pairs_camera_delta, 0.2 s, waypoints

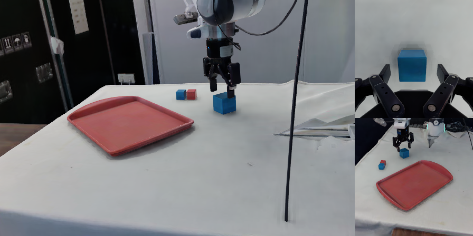R 134 -72 1008, 10 92 38, -48 -29 83, 83. Camera 382, -10 -92 -38

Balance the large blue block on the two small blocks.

position x=+0 y=+19 z=+7 rotation rx=+0.2 ry=+0.4 rz=+0.2 grip=-45
